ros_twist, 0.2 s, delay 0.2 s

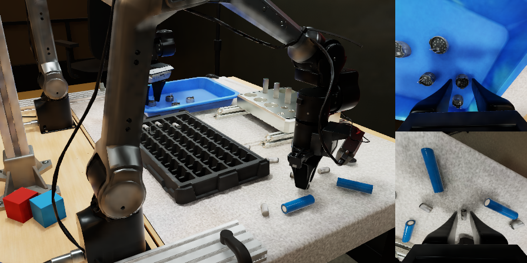R 365 -295 18, 1 -1 -100, -89 -46 -1, 25. L 288 303 21, 1 0 -100, -95 -32 -1, 40. Camera -100 -707 375, 44 80 -40, 87 -48 0

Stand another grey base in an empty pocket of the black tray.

right_twist: {linear: {x: 0.000, y: 0.000, z: 0.000}, angular: {x: 0.00, y: 0.00, z: 0.00}}
right_gripper: {position: 0.026}
left_twist: {linear: {x: 0.000, y: 0.000, z: 0.000}, angular: {x: 0.00, y: 0.00, z: 0.00}}
left_gripper: {position: 0.041}
